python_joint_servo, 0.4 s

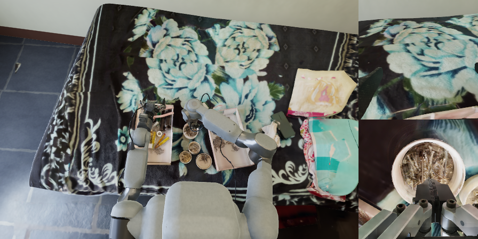R joints 3 74 -49 73 155 16 85, 513 -3 76, -1 0 -100, -76 -65 0, 4. L joints 56 -79 -28 -96 -9 25 7, 661 215 190, 95 -14 -29, -15 -99 -1, 100. Camera 43 43 1329, 39 2 -92, 6 -100 0
right.servo_j([0.053, 1.297, -0.862, 1.266, 2.701, 0.273, 1.485])
right.gripper.move(0.004)
left.servo_j([0.986, -1.380, -0.481, -1.676, -0.161, 0.428, 0.120])
left.gripper.move(0.100)

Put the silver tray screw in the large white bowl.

right.servo_j([0.048, 1.302, -0.866, 1.260, 2.697, 0.260, 1.474])
right.gripper.move(0.000)
